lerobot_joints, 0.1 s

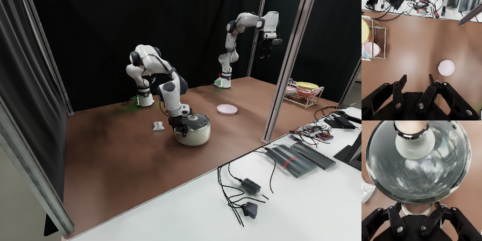R joints -11 48 8 -75 7 117 -115, 721 -538 94, -7 21 -97, 97 26 -2, 88. L joints -5 1 -11 -96 1 100 -22, 562 381 432, 5 -1 -100, 12 -99 1, 70. Camera 1515 -983 726, -75 43 -51, 50 87 0
{"right_j1.pos": -10.9, "right_j2.pos": 47.5, "right_j3.pos": 8.0, "right_j4.pos": -75.2, "right_j5.pos": 6.8, "right_j6.pos": 117.1, "right_j7.pos": -114.9, "right_grip.pos": 100, "left_j1.pos": -4.7, "left_j2.pos": 0.9, "left_j3.pos": -11.2, "left_j4.pos": -96.0, "left_j5.pos": 0.5, "left_j6.pos": 99.7, "left_j7.pos": -22.4, "left_grip.pos": 79}

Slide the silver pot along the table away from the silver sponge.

{"right_j1.pos": -8.0, "right_j2.pos": 47.8, "right_j3.pos": 9.7, "right_j4.pos": -74.6, "right_j5.pos": 5.6, "right_j6.pos": 116.6, "right_j7.pos": -116.2, "right_grip.pos": 100, "left_j1.pos": -8.8, "left_j2.pos": 3.2, "left_j3.pos": -15.1, "left_j4.pos": -99.1, "left_j5.pos": 0.1, "left_j6.pos": 105.6, "left_j7.pos": -34.8, "left_grip.pos": 61}
